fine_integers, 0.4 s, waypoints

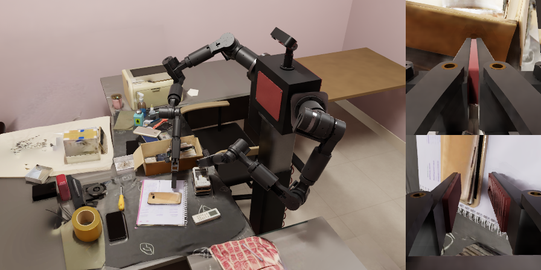R 523 64 46, 29 66 -70, -15 -69 -71, 28. L 361 -41 63, 13 -77 -62, -99 -15 -1, 0. Camera 869 1408 1282, -29 -77 -56, -94 35 0
52341,6352,4586,-23362,3282,-2705,2802,36060,-4083,6254,18299,-15705,8932,0

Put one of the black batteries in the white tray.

51079,4253,11056,-23382,3337,-2565,3482,36046,-4096,6270,18282,-15757,8914,0
